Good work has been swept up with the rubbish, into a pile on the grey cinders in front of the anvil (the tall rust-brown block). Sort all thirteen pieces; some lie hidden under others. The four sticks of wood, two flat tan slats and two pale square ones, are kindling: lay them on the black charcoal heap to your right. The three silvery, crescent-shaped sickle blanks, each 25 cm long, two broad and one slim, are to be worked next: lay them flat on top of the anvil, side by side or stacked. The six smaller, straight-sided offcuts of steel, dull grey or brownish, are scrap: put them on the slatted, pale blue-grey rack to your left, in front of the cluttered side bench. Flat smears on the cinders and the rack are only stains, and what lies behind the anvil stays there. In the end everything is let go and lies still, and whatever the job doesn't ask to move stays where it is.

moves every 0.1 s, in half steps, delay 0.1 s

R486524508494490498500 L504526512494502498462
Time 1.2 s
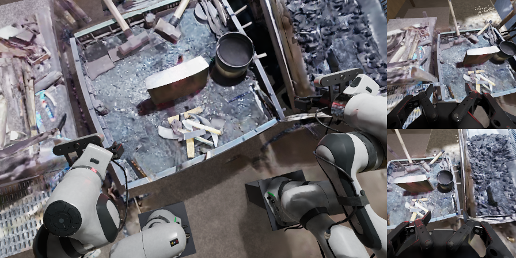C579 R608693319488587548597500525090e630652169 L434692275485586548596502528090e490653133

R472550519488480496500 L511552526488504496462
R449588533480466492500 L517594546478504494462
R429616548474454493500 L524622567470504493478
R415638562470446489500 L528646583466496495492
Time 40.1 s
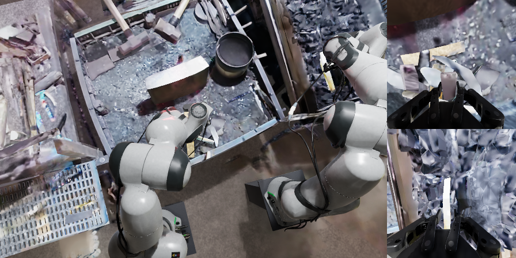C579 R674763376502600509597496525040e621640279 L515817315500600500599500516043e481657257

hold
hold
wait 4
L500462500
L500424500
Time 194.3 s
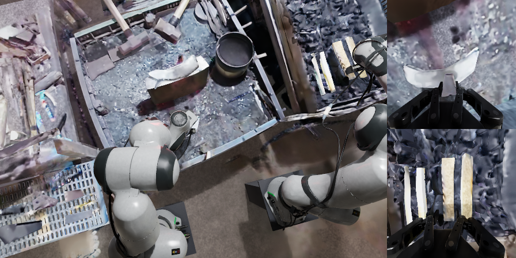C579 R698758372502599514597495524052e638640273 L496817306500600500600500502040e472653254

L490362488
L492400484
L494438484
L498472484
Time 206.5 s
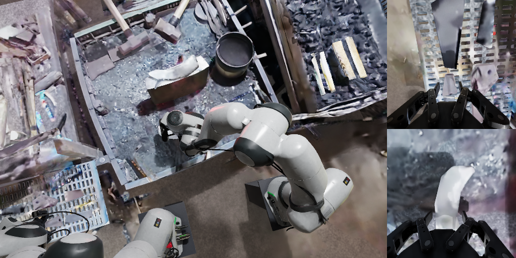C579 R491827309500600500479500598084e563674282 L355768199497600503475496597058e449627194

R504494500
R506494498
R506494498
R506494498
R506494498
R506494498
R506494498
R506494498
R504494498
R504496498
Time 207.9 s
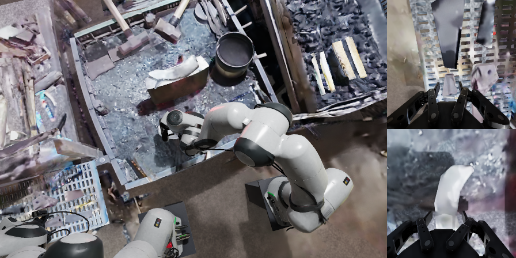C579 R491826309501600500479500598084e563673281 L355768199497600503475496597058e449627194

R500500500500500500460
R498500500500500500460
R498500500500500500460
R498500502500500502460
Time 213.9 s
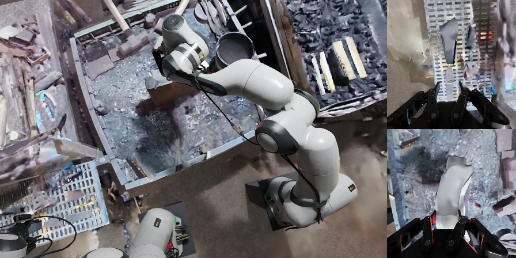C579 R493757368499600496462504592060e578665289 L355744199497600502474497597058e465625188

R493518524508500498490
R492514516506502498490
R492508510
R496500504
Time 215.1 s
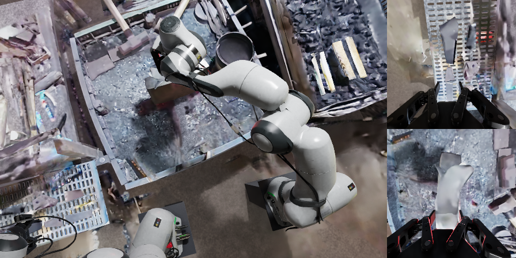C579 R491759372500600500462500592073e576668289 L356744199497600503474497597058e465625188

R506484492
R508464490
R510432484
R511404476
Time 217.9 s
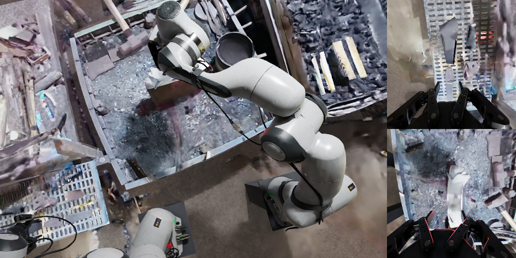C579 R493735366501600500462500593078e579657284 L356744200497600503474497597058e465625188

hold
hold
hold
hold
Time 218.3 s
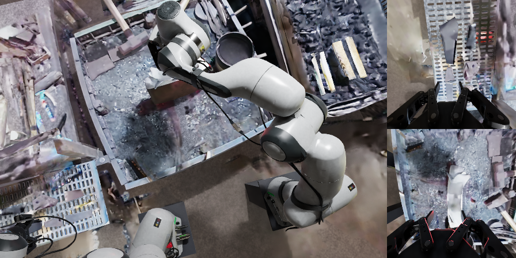C579 R493735366501600500462500592078e579657284 L356744200497600503474497597058e465625188

done
